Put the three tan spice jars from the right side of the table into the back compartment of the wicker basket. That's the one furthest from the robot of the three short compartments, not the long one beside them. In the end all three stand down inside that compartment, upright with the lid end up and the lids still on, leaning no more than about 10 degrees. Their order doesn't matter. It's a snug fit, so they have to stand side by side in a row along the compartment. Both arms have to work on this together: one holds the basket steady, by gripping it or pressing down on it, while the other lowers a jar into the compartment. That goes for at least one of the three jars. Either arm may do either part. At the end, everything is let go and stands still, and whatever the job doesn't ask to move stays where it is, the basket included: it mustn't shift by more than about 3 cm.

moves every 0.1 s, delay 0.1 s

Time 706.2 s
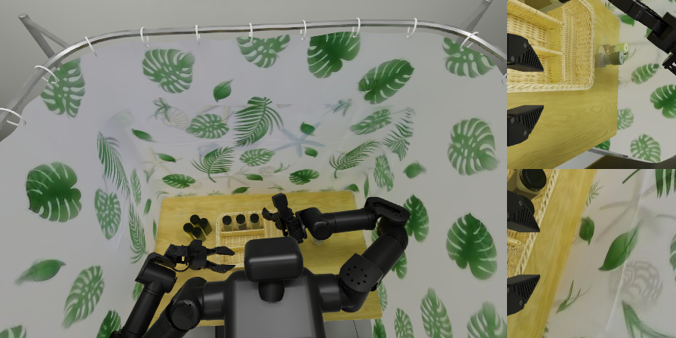C556 R520769377471570565592501540055e623720334 L480776320586550506507500400043e401746235

hold
hold
hold
hold
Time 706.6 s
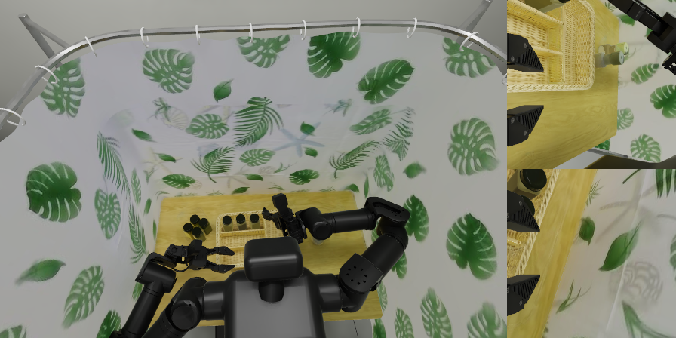C556 R520769377471570565592501540055e623720334 L480776320586550506507500400043e401746235

done
